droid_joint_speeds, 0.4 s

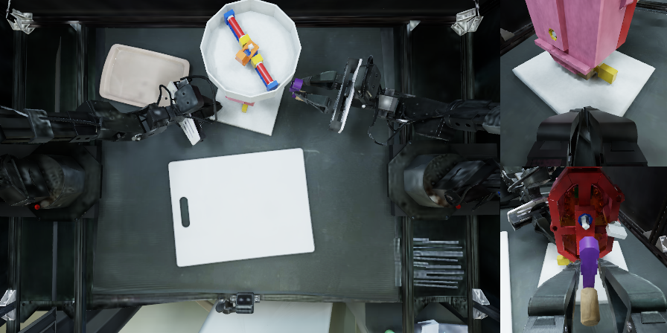R joints -47 3 62 -34 -61 13, 203 -124 140, 27 95 -16, 96 -27 0, 18. L joints 26 16 50 -2 -35 2, 193 71 28, 36 -76 -54, -90 -43 0, 0. Camera 15 -8 701, 3 -1 -100, 0 -100 1

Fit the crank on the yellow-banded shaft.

[0.04, 0.03, -0.06, 0.04, 0.04, 0.00, 1.00, -0.01, 0.01, 0.01, -0.05, -0.04, 0.03, 1.00]
